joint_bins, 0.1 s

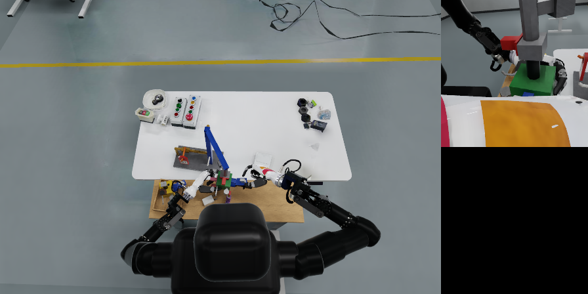R joints 34 -53 46 123 -48 9 -33, 320 -89 232, -22 92 -32, 97 20 -11, 33, tips -71 110 181, -80 171 201, -69 120 144, -87 119 134, -108 124 126. L joints -3 17 -48 -88 85 7 -21, 332 15 158, -17 -97 16, 99 -17 2, 64, tips -1 129 174, 1 212 182, 17 144 132, 32 153 122, 53 161 116. Camera -15 8 1237, 44 1 -90, 1 -100 -1

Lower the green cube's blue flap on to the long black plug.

129 131 127 129 127 126 126 84 128 128 128 128 128 128 128 128 128 128 128 128 128 128 128 128 128 128 128 128 128 128 131 128 128 128 128 128 128 128 128 128 128 128 128 128 128 128
